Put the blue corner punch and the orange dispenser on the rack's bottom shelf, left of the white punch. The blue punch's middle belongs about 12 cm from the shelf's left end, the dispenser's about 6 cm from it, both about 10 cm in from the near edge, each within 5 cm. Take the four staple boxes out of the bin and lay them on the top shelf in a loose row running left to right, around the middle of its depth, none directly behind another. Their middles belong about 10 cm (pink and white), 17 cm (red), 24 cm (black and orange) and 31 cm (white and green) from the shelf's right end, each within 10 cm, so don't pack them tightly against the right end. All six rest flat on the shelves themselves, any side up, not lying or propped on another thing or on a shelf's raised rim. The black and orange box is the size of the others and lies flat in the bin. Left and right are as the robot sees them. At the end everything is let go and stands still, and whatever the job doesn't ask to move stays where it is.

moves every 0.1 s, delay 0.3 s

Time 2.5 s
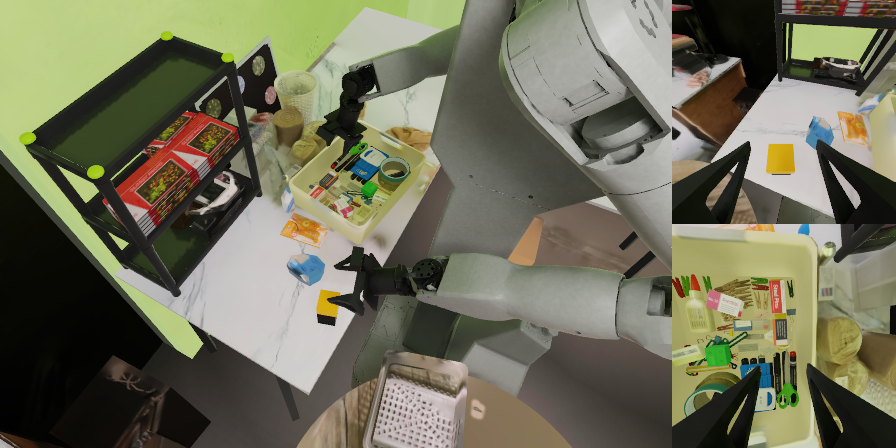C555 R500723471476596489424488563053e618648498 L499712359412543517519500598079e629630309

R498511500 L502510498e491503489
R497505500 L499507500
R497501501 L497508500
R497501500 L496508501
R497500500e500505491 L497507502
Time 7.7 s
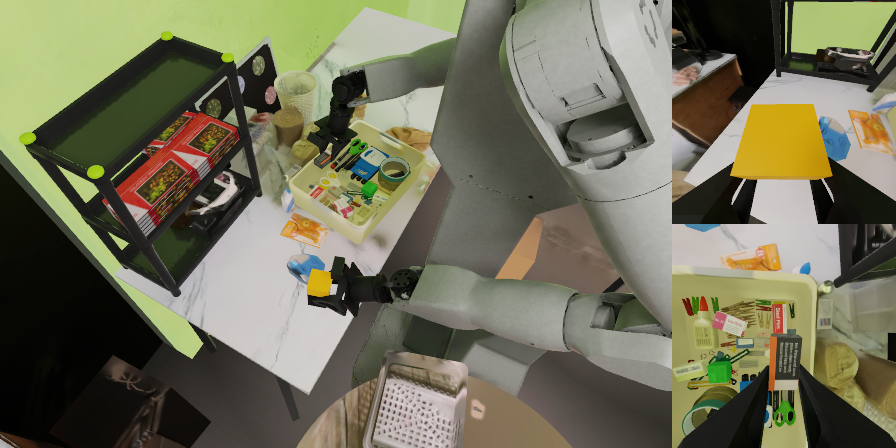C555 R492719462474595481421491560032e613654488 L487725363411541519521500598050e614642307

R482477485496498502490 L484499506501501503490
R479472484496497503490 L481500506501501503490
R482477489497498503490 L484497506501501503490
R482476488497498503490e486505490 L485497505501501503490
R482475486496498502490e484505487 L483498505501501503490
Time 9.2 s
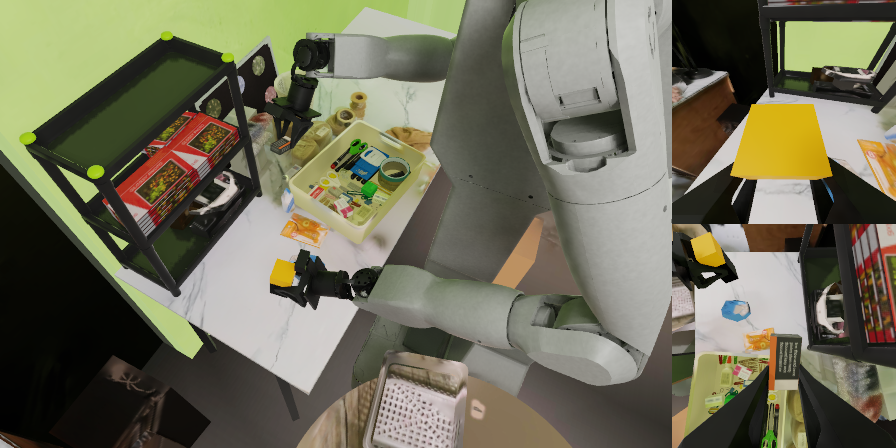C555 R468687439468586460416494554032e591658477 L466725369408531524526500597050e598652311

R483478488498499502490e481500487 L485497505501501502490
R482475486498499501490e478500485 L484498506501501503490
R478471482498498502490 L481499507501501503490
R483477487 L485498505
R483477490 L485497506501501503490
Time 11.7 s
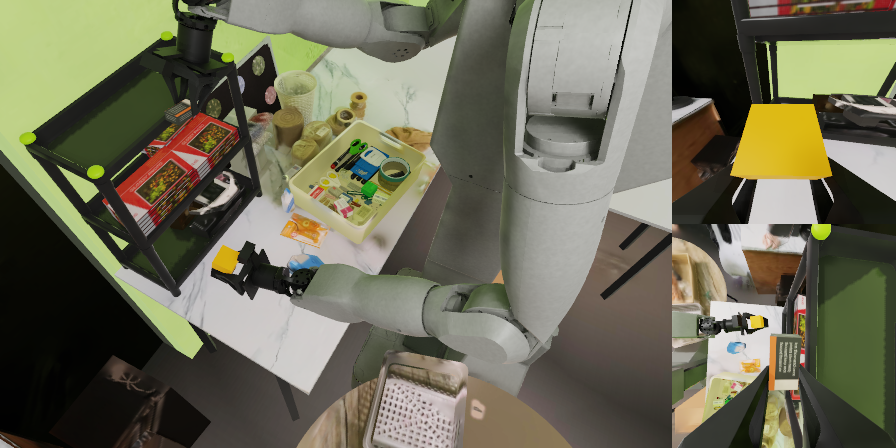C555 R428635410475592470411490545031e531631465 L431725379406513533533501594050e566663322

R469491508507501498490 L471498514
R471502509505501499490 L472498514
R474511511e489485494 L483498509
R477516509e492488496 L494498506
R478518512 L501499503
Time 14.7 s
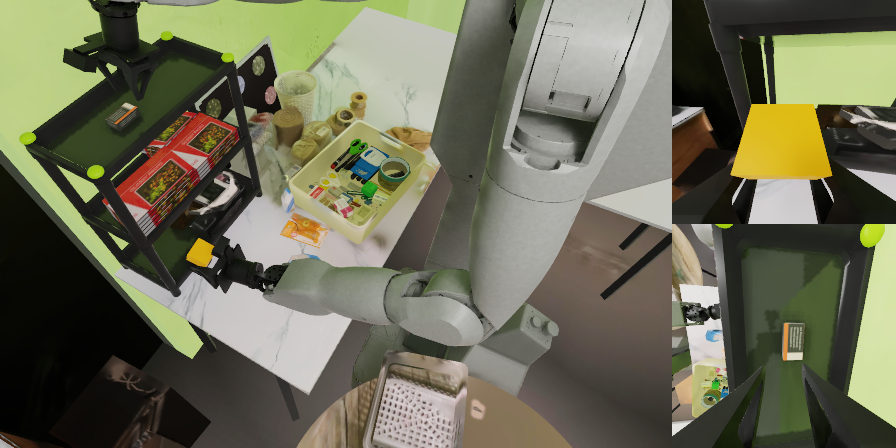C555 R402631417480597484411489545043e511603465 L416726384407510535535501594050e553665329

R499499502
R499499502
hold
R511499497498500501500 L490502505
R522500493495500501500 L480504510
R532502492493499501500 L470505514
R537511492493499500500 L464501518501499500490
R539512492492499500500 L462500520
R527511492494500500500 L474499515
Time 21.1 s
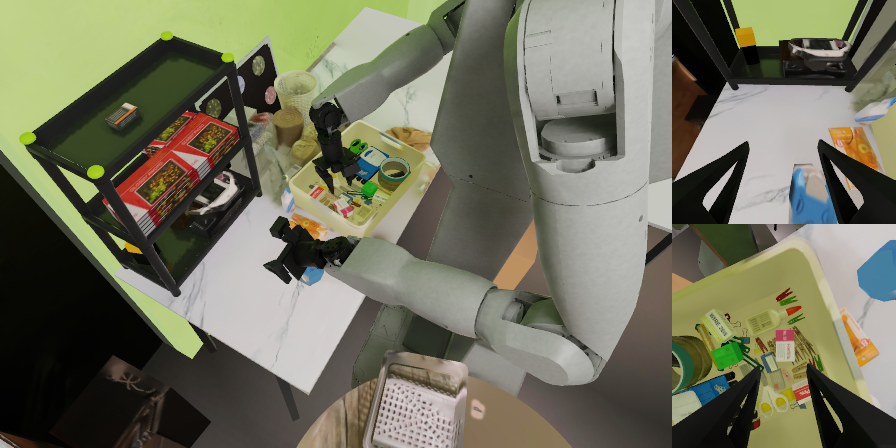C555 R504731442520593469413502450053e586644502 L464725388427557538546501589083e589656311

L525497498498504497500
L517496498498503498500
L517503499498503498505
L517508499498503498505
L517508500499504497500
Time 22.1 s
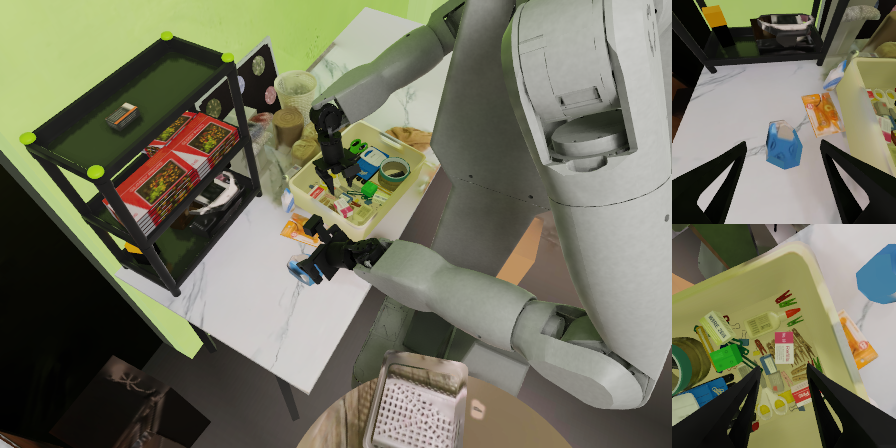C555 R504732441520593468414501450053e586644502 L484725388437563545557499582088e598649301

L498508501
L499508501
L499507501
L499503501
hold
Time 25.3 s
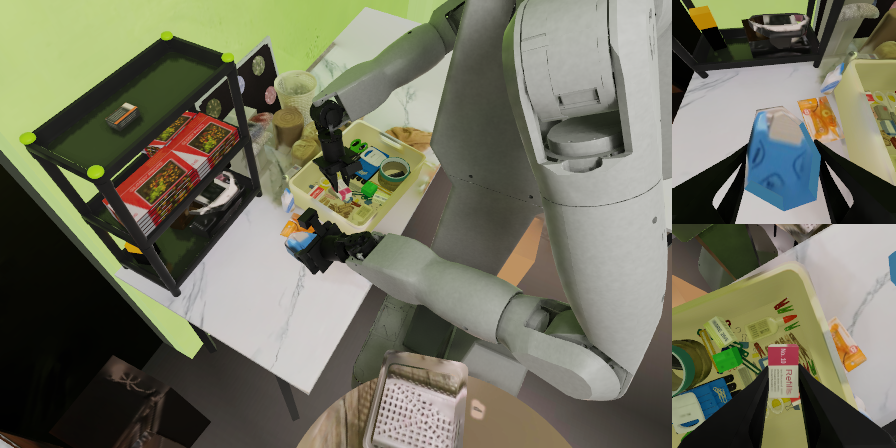C555 R504728439519592467414499448032e586644503 L481727393438564546559500581071e594652305

Re502503497
hold
hold
hold
R493487499499504500490 L491500499502500502490
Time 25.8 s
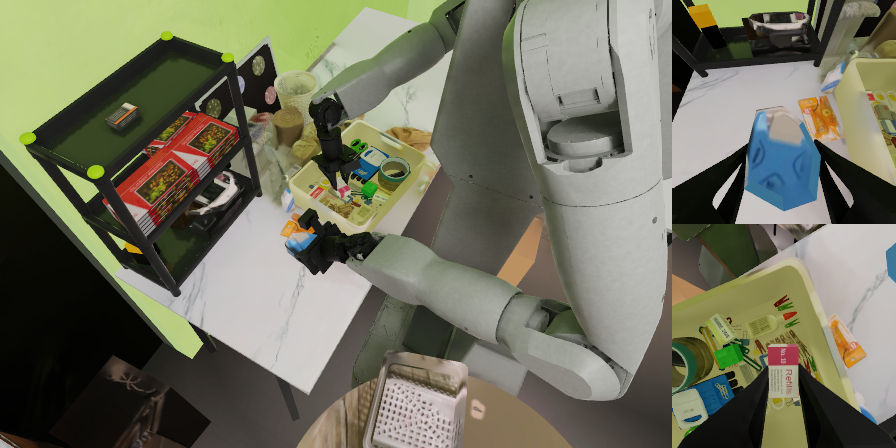C555 R504727440519592467414500449032e586644503 L481727393438564545559500581071e593652305

R486475498497509499490 L482499498503501504490
R483472498497509500490 L481500497503501505490
R483472500497508500490 L479497498503500505490
R483470501496509499490 L481497501504500505490
R480466501496511500490 L481498502504501505490
R486477502498507501490 L488499500502501503490
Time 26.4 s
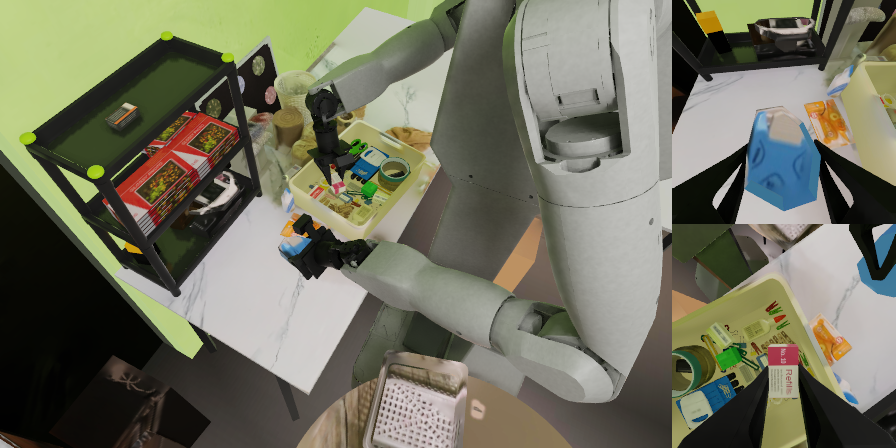C555 R499719439517591461409500459032e586643503 L475728391435559547559501581071e591653304

R487477501498506500490 L486499498502501503490
R485472500497509499490 L484499500503501504490
R482467499496510499490 L480499500504500505490
R485476500497506501490 L485497500503500503490
R486477500498507500490 L486497500502501503490
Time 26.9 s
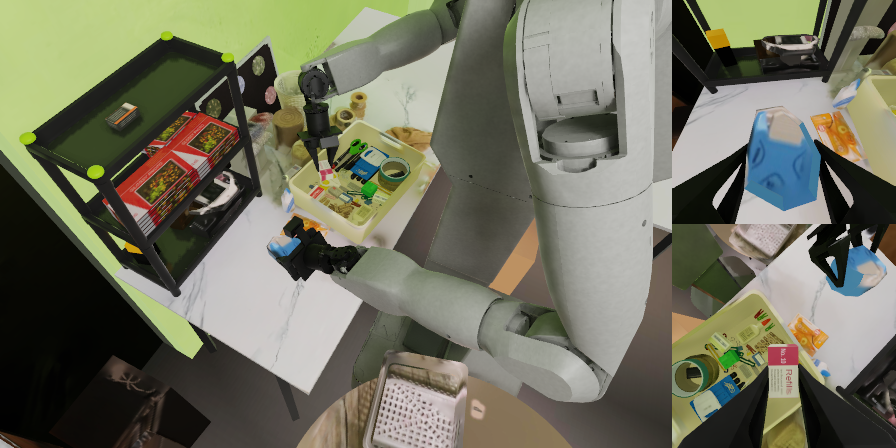C555 R493707439512589455404499473032e585642504 L469728391432553551560500580071e587654305

R484472499497510499490 L485498501503501504490
R482466498496510499490 L480499500504501505490
R486476500497506501490 L486499500503500503490
R486476499497506501490 L485498499502500503490
R483471498496509500490 L484497500503501504490
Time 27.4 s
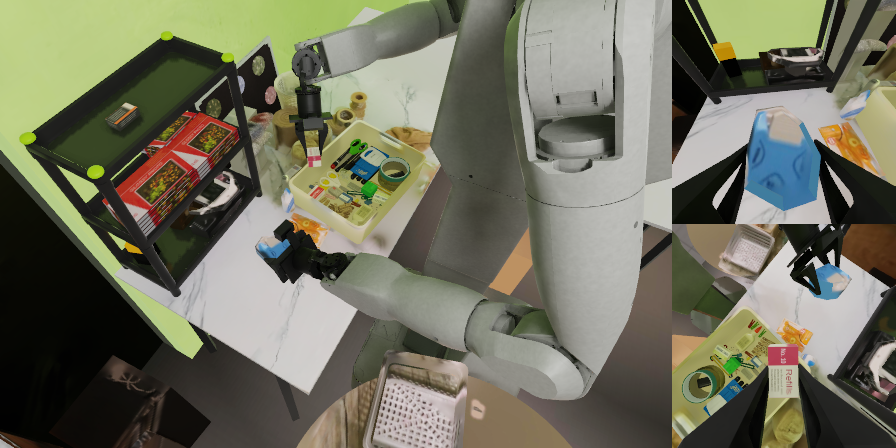C555 R485695439506586449401500489032e584641505 L462727391429546554560500580071e582656306

R481466496496510499490 L481498501504501505490
R485475497497506500490 L485498499502500504490
R485475498498506501490 L486498500502500504490
R484471499498508500490 L484498501503501504490
R482466497498509500490 L481499500504501504490
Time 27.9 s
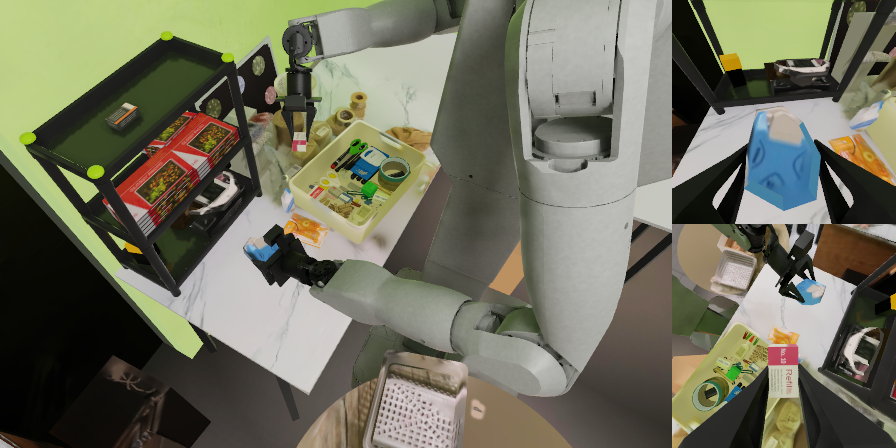C555 R477680439497583444400500504031e581641505 L454728389426539556560500580071e577658308

R485474498499506501490 L485497500503500503490
R485473498500505501490 L485496500502500504490
R484470499500507500490 L484498500503501505490
R480464498501508500490 L481499500504501505490
R485473498500504501490 L486498501502501503490
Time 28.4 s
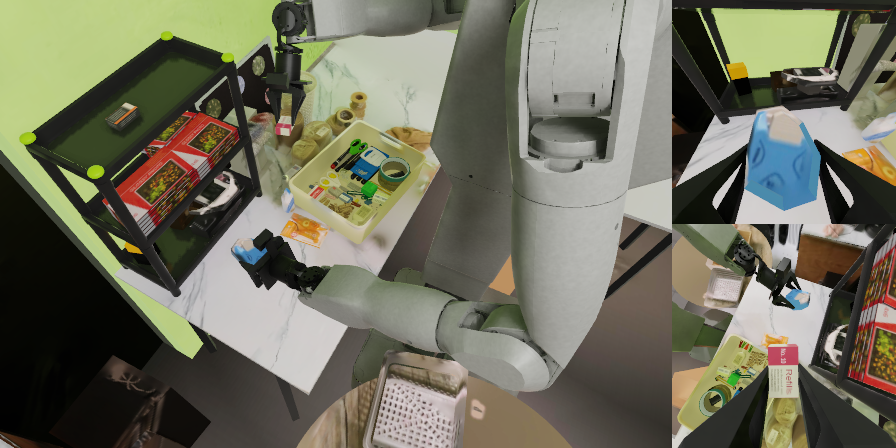C555 R470669440491582444402501518031e576639504 L447727389424531558561500579071e572660310

R485473499501504501490 L485496501502501503490
R484470500502507500490 L484497500503501504490
R480465499502508500490 L480498499504500505490
R485473497501504501490 L486498499503500504490
R485472498501504501490e483487504 L486497501503501503490
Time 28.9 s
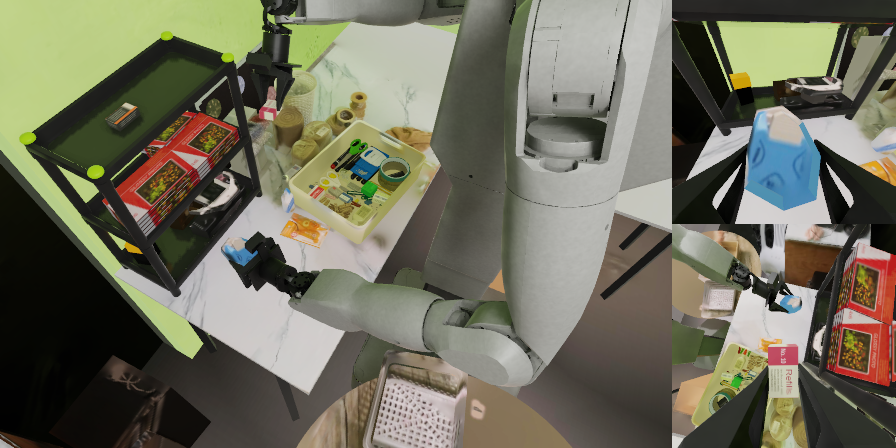C555 R463657439486584447404503529031e569636504 L440727389424523561562500578071e566661312

R483470500502507500490e480484505 L485498502503501504490
R480465501502508500490 L480498501503500505490
R485473501501505501490 L485497502502500503490
R482474500503503501490 L486496504502501502490
R479474502505503498490 L485497506503501503490
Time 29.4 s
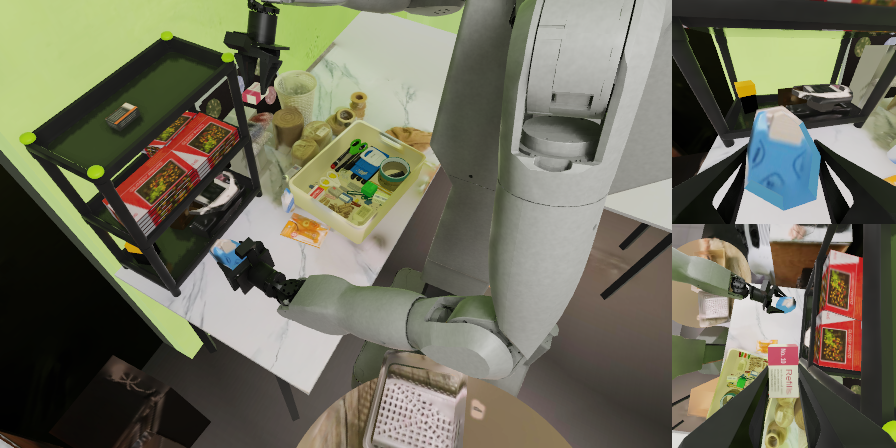C555 R456645438482585451408503539031e561632505 L434727388423516562563500578071e560662315

R474470503506504498490 L481499505503500503490
R480474499503502501490 L486497506
R477479496503501500490e473494481 L486496511
R477487498506500495490 L483497514
R479489504505501498490 L486497511
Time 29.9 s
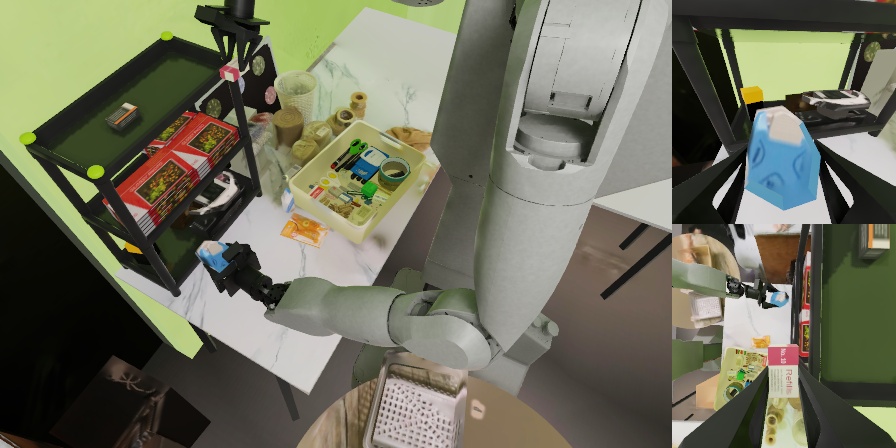C555 R446632441479589459411500545031e550625503 L426727387422511562562501578071e553663319

R477484504502500501490 L492495507
R476491505502499499490 L499497505
R472503510e482476504 L503500503
R474507509e486479505 L503500503
R476507510 L503501503
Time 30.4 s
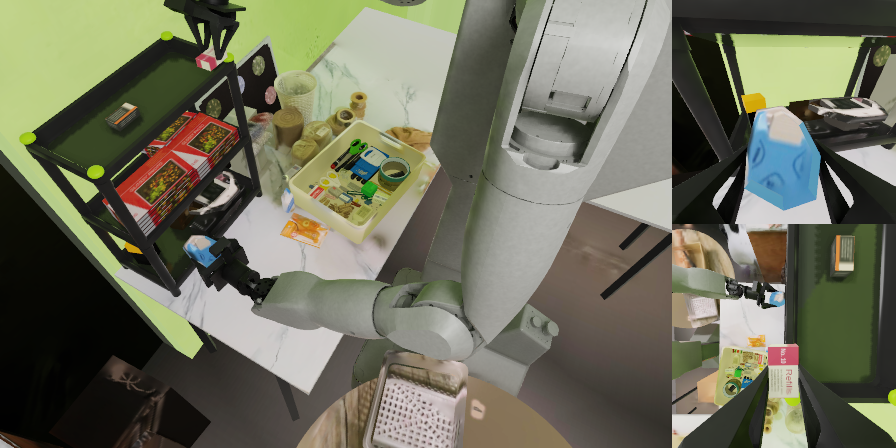C555 R435628442483592465411501546031e538620497 L419726390422510562562501579071e548663322

R475507513 L501500503
R475512510
R476512505e487490493
R476511504e487488493
R476509509
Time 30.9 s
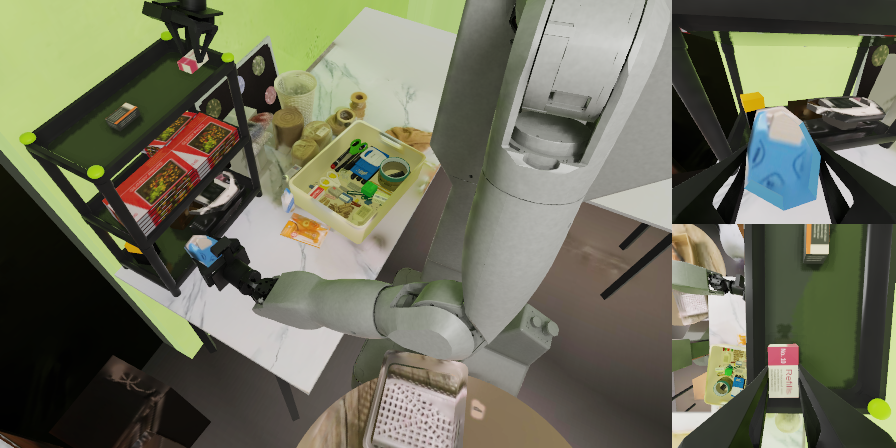C555 R424635448485593467411502546031e532614495 L420726390422510562562500578071e548663322

R482512507
R491515501
R497509498500500500515
R498503498500500500515
R500502499500500500511
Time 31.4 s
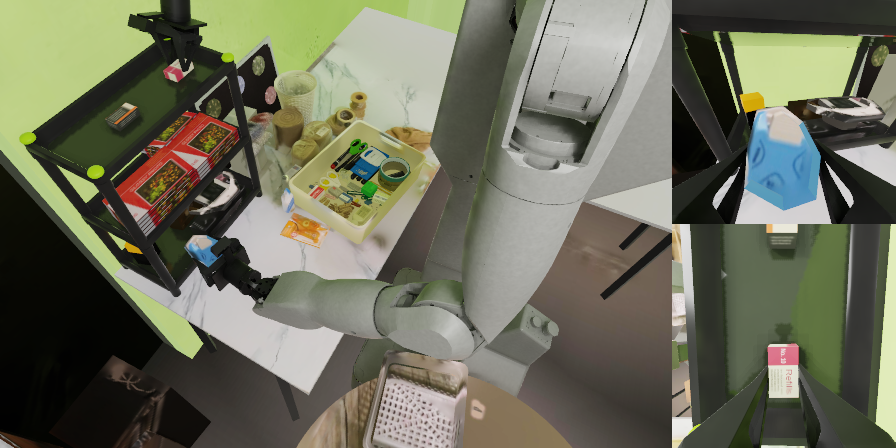C555 R414642451484593467411501546031e528612491 L420726390422510562562501578071e548663322

R500500499e500496505
R500487499e499490508
R501476500
R499475503
R502478502
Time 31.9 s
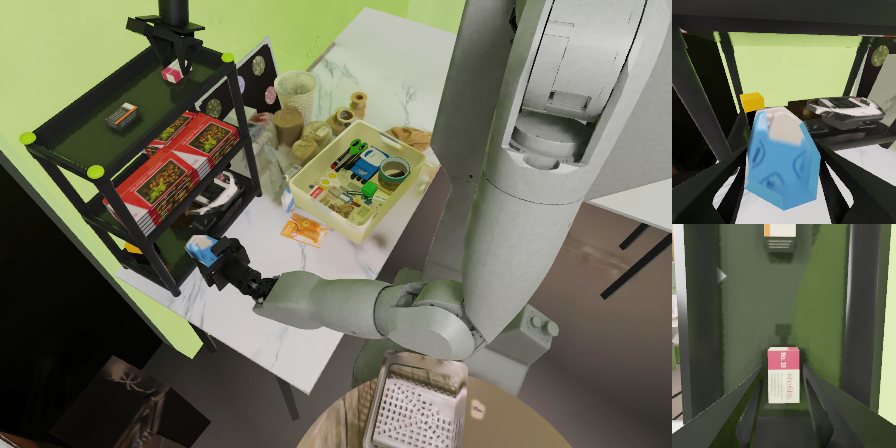C555 R415644449485593467411502545045e527611491 L420726390422510562562501578071e548663322

R507484500
R508486499
R506490501e503490513
R505492501e503489513
R503491503
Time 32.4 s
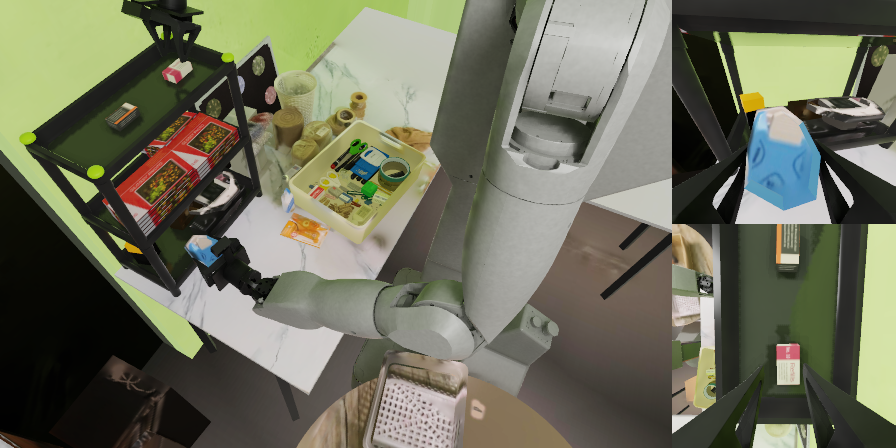C555 R416633448484593467411500545045e527607494 L420726390422510562562501578071e548663322

R502488503
R502489501
R503491500
R502494501
R501496501e501492507
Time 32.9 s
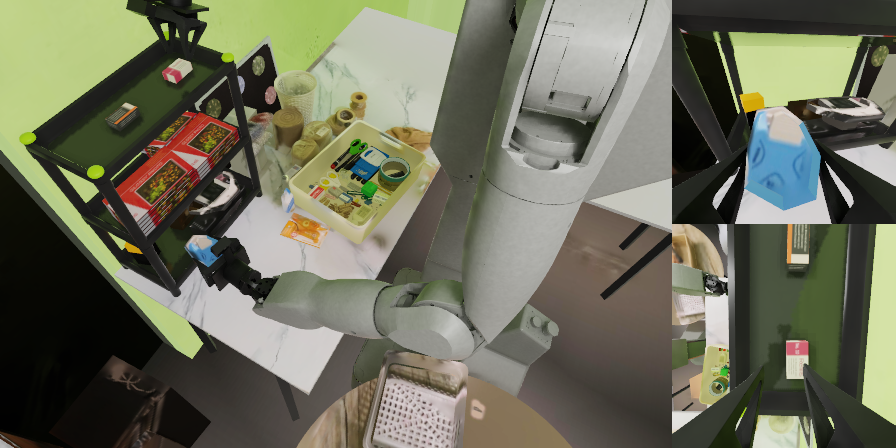C555 R419632448484593467411501545045e528605498 L420726390422510562562501578071e548663322

R500497501e500492506
R498495503
R499497502
R499498501
hold
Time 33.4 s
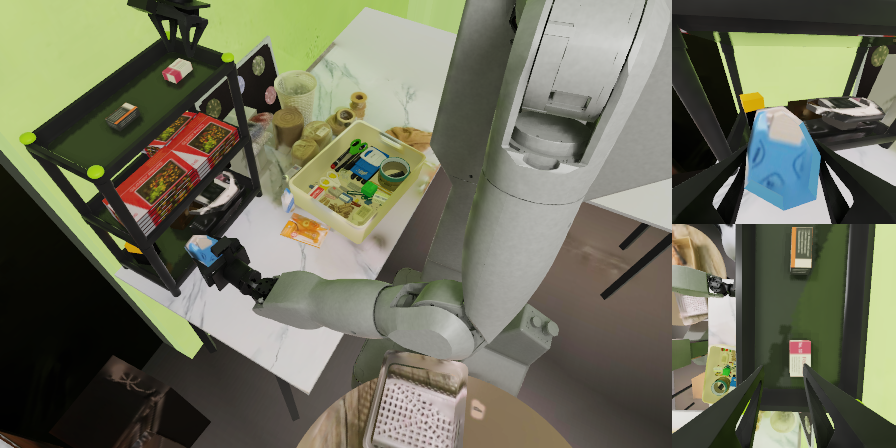C555 R420630448485593466411502545045e529604500 L420726390422510562562500578071e548663322

hold
hold
hold
hold
hold
hold
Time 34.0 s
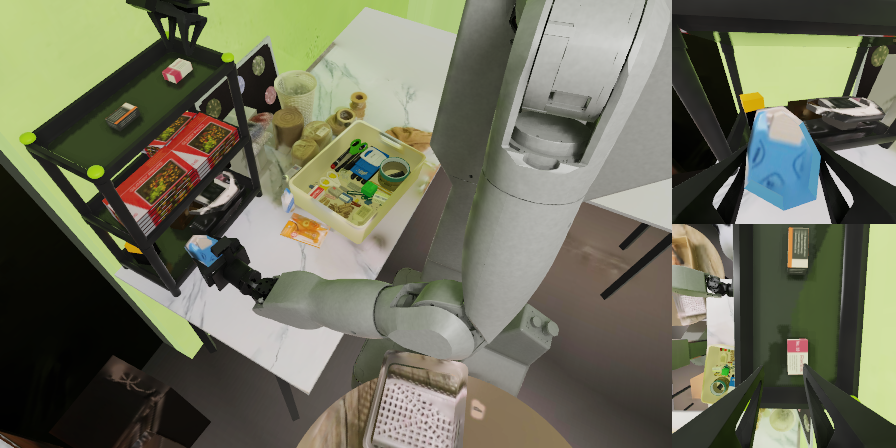C555 R420630448484593467411501545045e529604500 L420726390422510562562500578071e548663323

R512500496498500501500 L491499506
R523501493497500502500 L482499511500501501490
R530504492496499501500 L474497515
R531511494496500500500 L470493518
R532511493496500501500 L471495519500501500490
R532509491496500501500 L473497519
R531506492496500501500e525514512 L476506515499501498490
R530506492497500501500e525518507 L479512512497502497490
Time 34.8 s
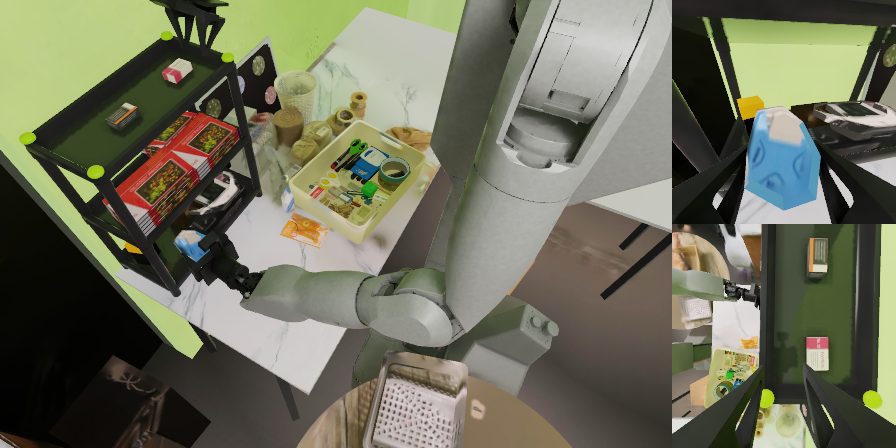C555 R430628445481590462411500545045e537609505 L411726395422510562563500578071e539663329

R530508494497500501500 L481516511496502496490
R530515493496501501500 L480515510496502496490
R531525488496500500500e530542483 L483513509493502492490
R533531488496500500500e534535491 L487511507490502489490
R527534493 L491507503488501488490
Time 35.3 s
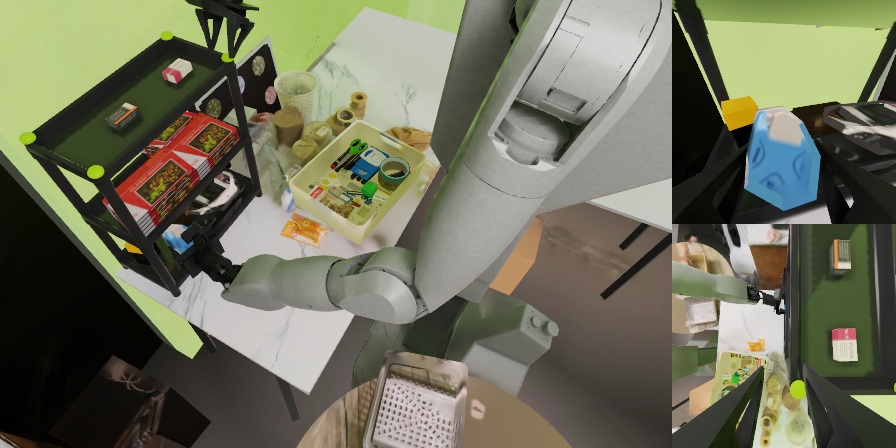C555 R444628444475587458412497547045e550622507 L400732402425516564565500576071e527661337

R518534502499501500500 L493508499487501487490
R513532505500502501500 L490506496487501488490
R513529504499501502500 L488506497487501488490
R513530502 L486504501488500489490
R514534502499501500500 L486506502488500489490
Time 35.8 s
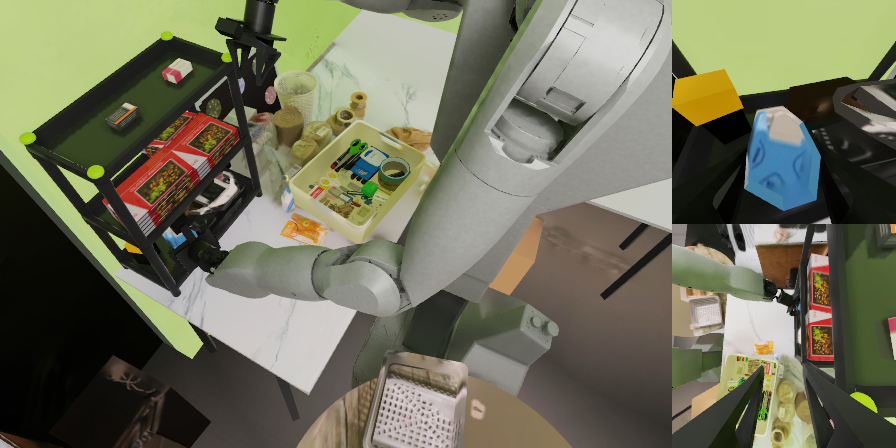C555 R455643440474585455412499548045e563635502 L399741405436547561568498573071e520659339

R513533503500501501500 L490503501493500494516
R514533502 L494500499497500498516
R514531502499501501500e525519485 L499501498499500500512
R513531504e526519483 L502503496
R514534501501501500500 L508499492501496501500
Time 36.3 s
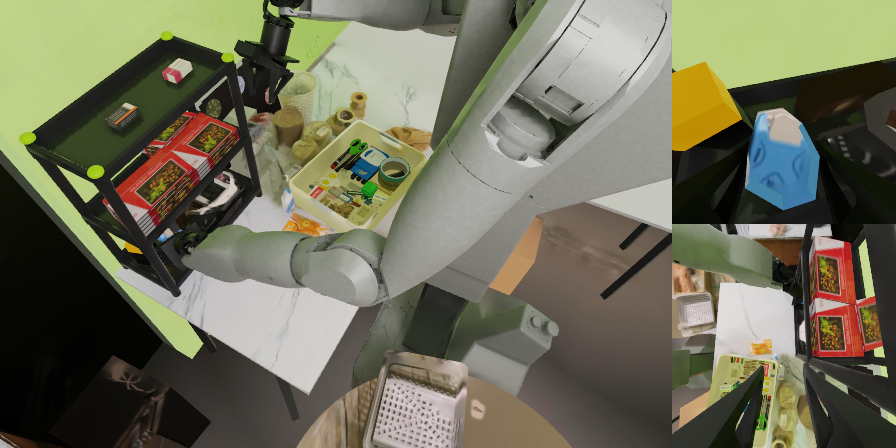C555 R460655442471584454413497549045e573642499 L393741407444563553568499573079e514656341

R514534497501501499500 L514495488502492503500
R514532499502501498500 L523497486502493503500
R514532502504501498500 L527501485502495501500
R512531503505501498500e514509490 L528500484502497501500
R513532504506501497500e513509489 L527498484
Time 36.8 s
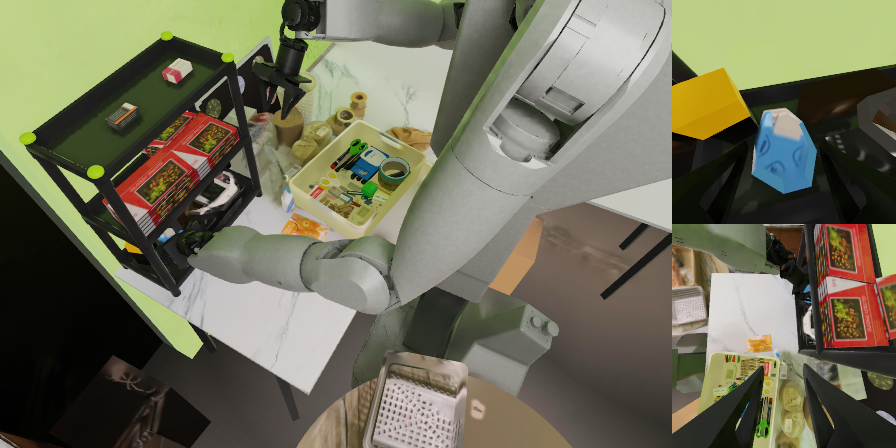C555 R465669444468584456415495552045e584648495 L396739404438560551564502577085e519658338

R514534500505502496500 L526497484
R513530500505502496500 L525497481500499501500
R513530501506501496500 L524497479
R513531503506502496500 L526498480
R513532504506502496500e510509486 L526491482501500501500
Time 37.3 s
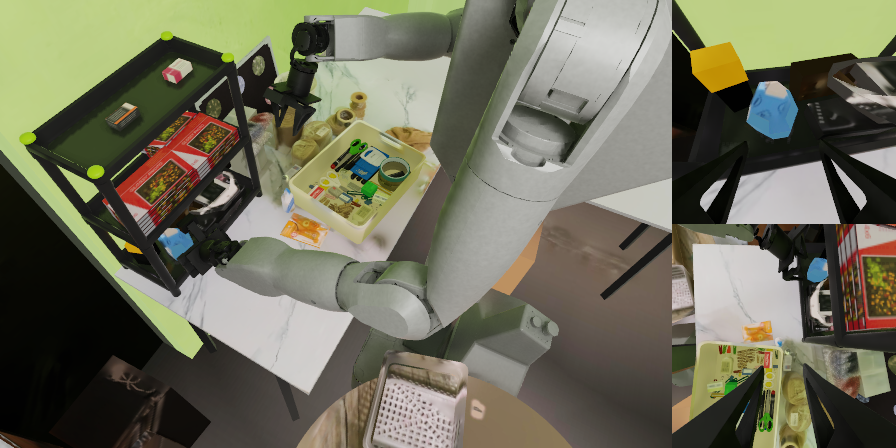C555 R470684447470590467416492554045e591652491 L410738398435557550561500579085e536662328

R514533504507502496500e511510483 L525484483
R514530498504502495500 L523478484501500502500
R510522496503501496500 L522474484502500502500e530497480
R508519499504501498500 L522473485502500502500e530496481
R505512501e506508483 L515485491
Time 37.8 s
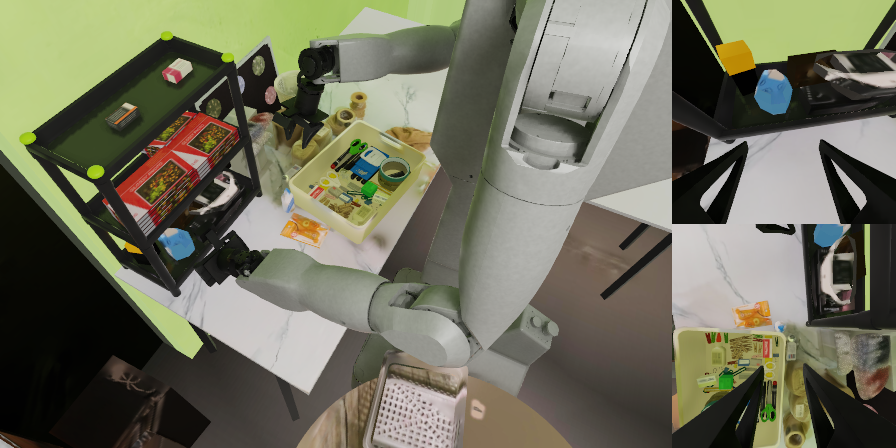C555 R475698450474594479418490556045e594654488 L422733391434555551561500579085e547662318

R508518501503501498500e508510479 L515486493500500501505
R512527496503501496500 L517481492501500501505
R515533496505501495505 L513483495
R515533500506502495505e508508480 L506497494
R512530502506502496500e508510475 L500502496
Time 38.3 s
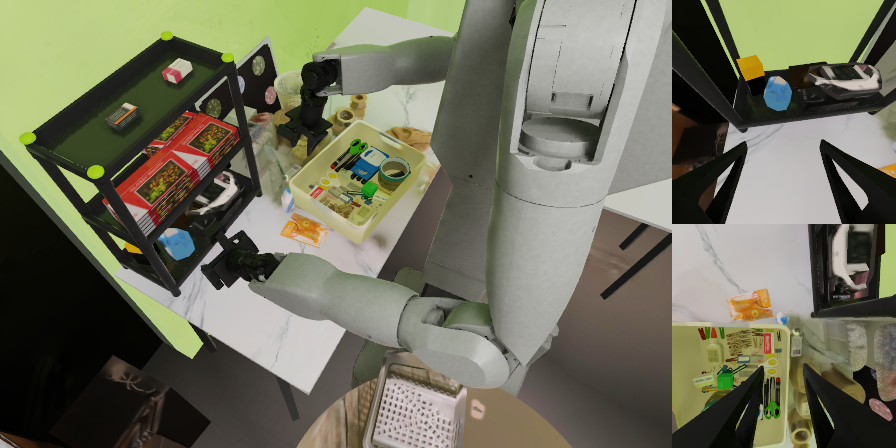C555 R479707451477596486419489558045e597657482 L431720386432551553561500579089e558661310

R512531496504501496500 L497499498
R508520495 L498499499
R506517497501500498500e505507479 L498499499
R504518499502501499500e505508474
R505520495
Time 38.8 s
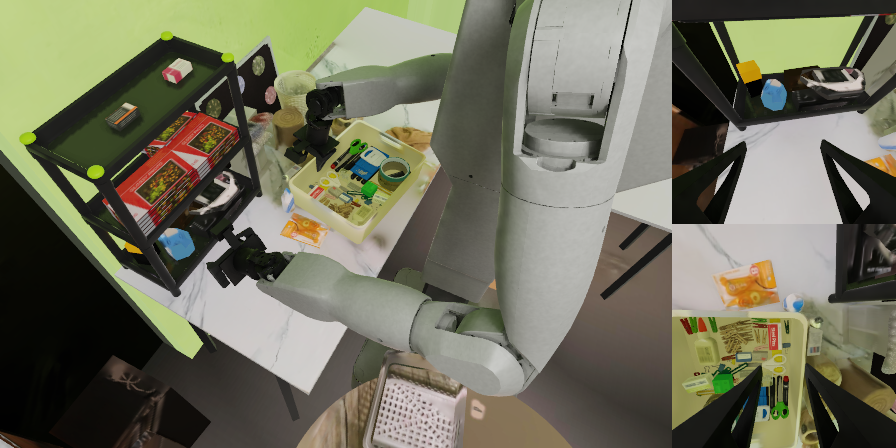C555 R484720452483598496420489559049e599660475 L433720385432551553562500579089e562660308

R506516490
R504512494
R501511497e502506477
R501510497e502506473
R503511491
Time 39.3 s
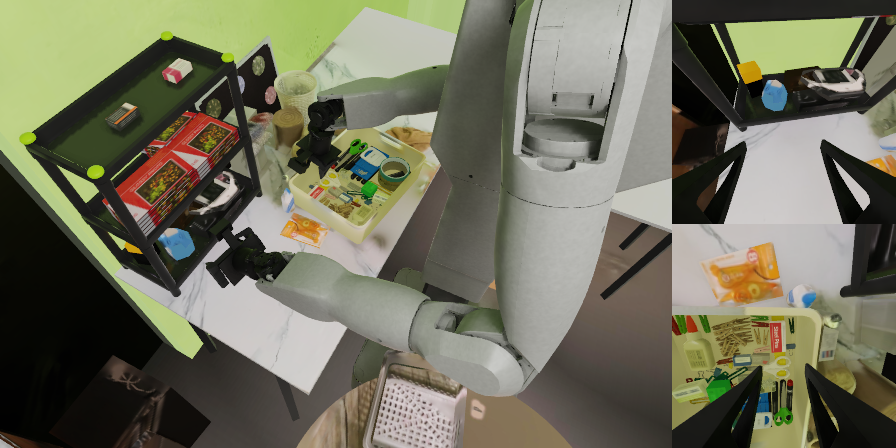C555 R485727452484599499421488560049e601662467 L432719385432551553561500579089e562660308

R505512487499499498500
R504511495
R502509498e501503482
R501505498e502503484
R502504492
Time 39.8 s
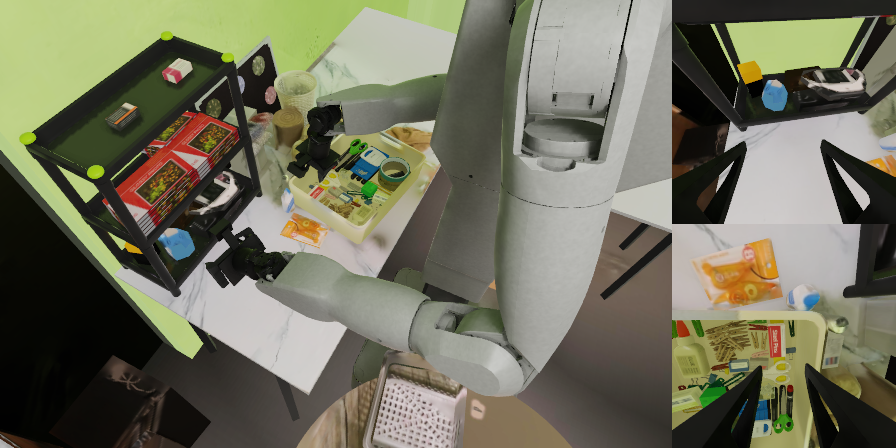C555 R485731452484599499421488560049e601664461 L432719385432551553561500579089e562660308

R503503491
R502502497
R503502497
R503502497
R503502498
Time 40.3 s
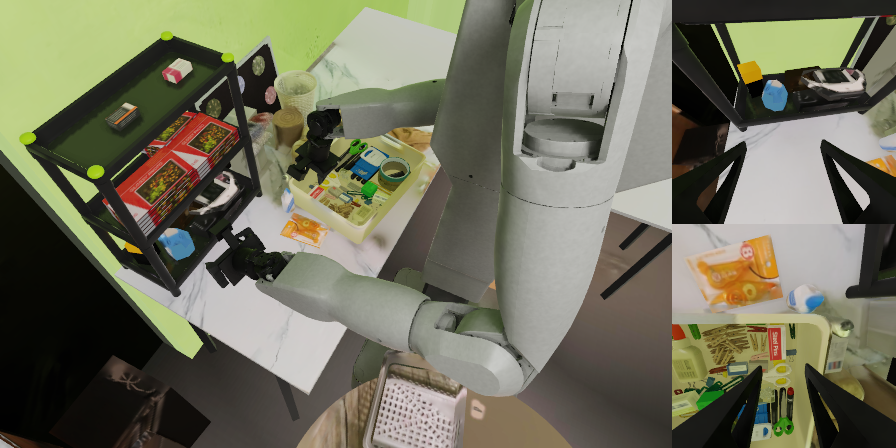C555 R484732452484599500421487560049e600664457 L432719385432551553561500579089e562660308

R501501499
hold
hold
R500509500
R499519500
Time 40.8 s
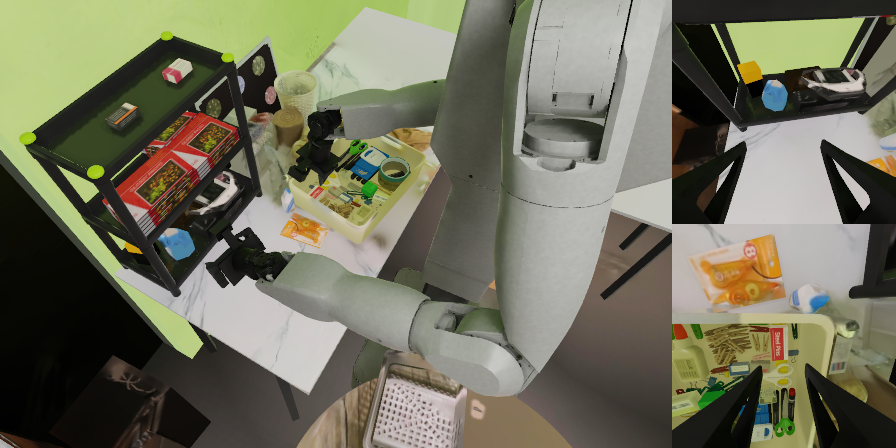C555 R485732452484599499421488560049e601664457 L432719385432551553561500579089e562660308

R499525500
R499525498
R498523498e494502483
R498523499e493501483
R498520496
R499517496
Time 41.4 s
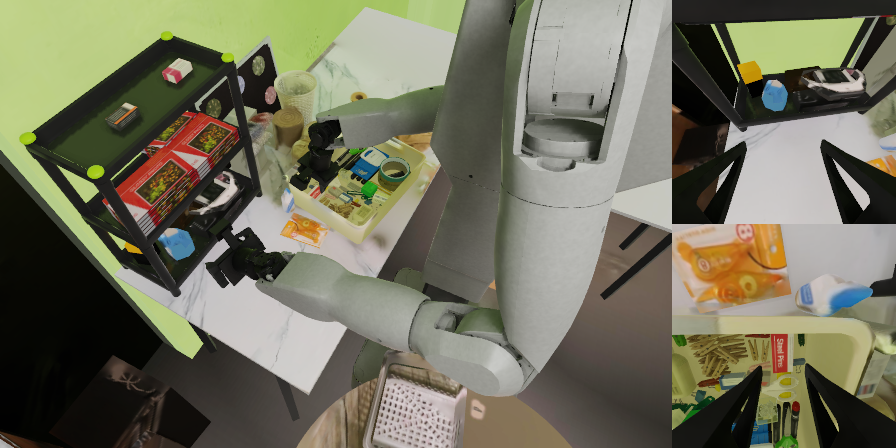C555 R485744452485599499420489559049e599665454 L432719385432551553561500579089e562660308

R498509498500500501471
R498503499500500501471
R498499500500500500484
R497498500500500500490
R499486500500500501490
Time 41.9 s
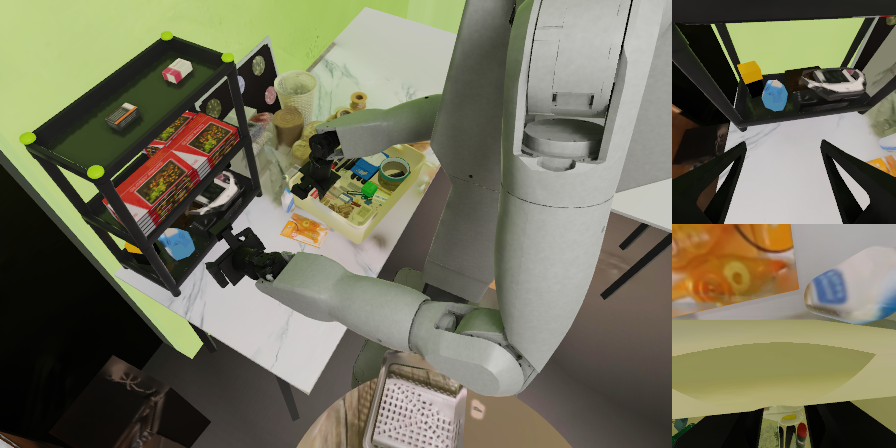C555 R485751452485599499420489559034e597665450 L432719385432551553561500579089e562660308

R500474500500500501490
R500465501
R503465505
R505465504
R505464502e509500501
